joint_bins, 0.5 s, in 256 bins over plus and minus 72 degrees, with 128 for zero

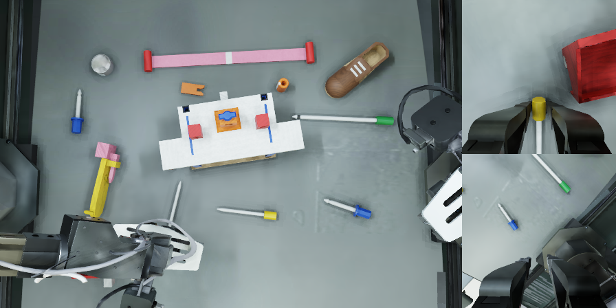R joints -6 -33 35 1 91 47, 11 -298 208, -2 -8 -100, 62 -78 5, 19. L joints -13 14 28 -4 48 92, -80 122 12, -5 1 -100, 23 97 0, 14. Camera 24 -4 714, 7 0 -100, 0 -100 -1

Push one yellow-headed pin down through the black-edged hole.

128 128 128 128 128 128 75 130 102 127 127 142 128 0
